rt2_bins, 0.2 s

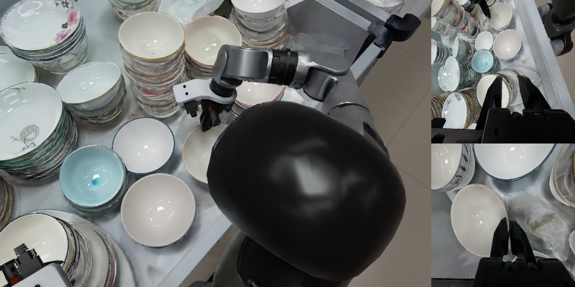R 274 -128 81, 4 44 -90, 82 -52 -22, 3. L 195 222 256, 14 -57 -81, -92 24 -32, 25. Camera 21 116 759, 28 -31 -91, -74 -67 0

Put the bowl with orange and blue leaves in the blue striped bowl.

0 131 132 154 128 128 134 255 128 128 128 128 128 128 175
